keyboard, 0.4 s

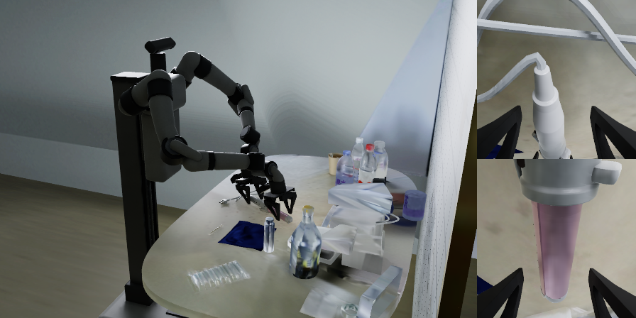R 165 796 1594, 22 97 -10, 77 -11 63, 59. L 64 798 1731, 23 93 -27, 79 -2 62, 62. Camera 821, 0 34 94, 100 0 0

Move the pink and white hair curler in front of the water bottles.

R> f2 L> f2
